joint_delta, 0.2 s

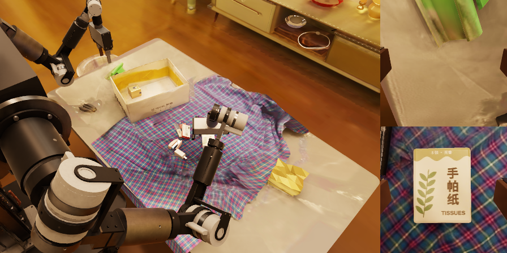R joints 141 -77 -117 -77 44 94 -22, 582 -218 69, 28 34 -90, 77 -63 1, 68. L joints -120 -89 103 -109 -14 139 -21, 480 461 132, -4 -2 -100, 0 -100 2, 74. Camera 12 -788 1014, 42 52 -75, 77 -63 0

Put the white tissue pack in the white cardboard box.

R482496488530491457483501
